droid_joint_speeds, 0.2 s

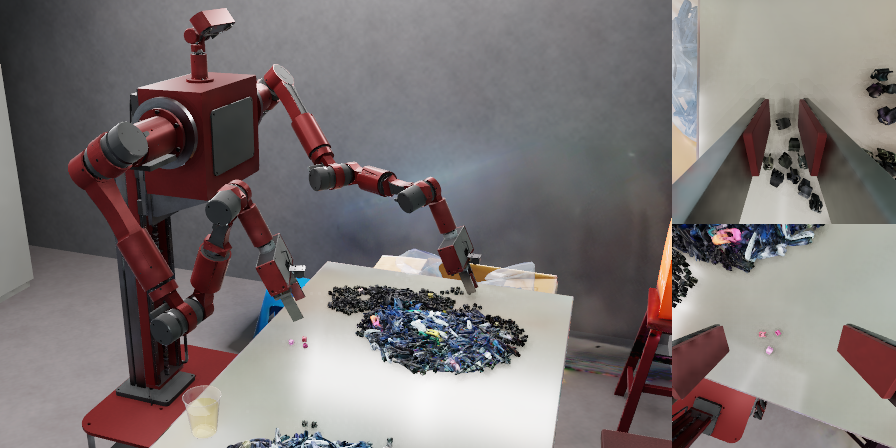R joints 124 -87 -79 -123 13 134 -20, 399 -319 118, 39 15 -91, 34 -94 -1, 92. L joints -136 -118 113 -42 16 73 -37, 720 113 23, 42 -1 -91, 0 -100 0, 22. Camera 983 -1680 849, -32 88 -34, 94 34 0

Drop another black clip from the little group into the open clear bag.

[0.00, 0.00, 0.00, 0.00, 0.00, 0.00, 0.00, 0.01, -0.03, -0.01, 0.00, 0.08, 0.00, -0.05, -0.02, 0.80]
